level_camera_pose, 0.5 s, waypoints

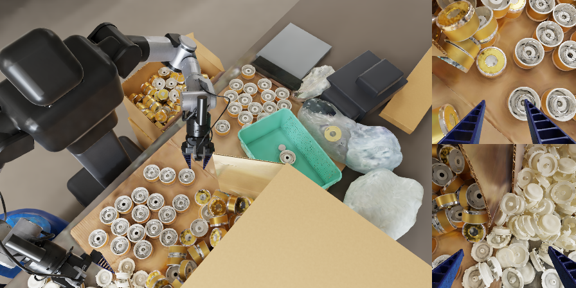R -354 1075 49, 70 61 -37, -45 -1 -89, 103. L -76 1149 484, -6 81 -59, -100 -8 -1, 50. Camera 1288, 0 89 45, 100 0 0
R411769262570561463455499411103 L481787371494581441400492499050

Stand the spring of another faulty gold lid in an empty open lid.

L439801344474582449411500545051
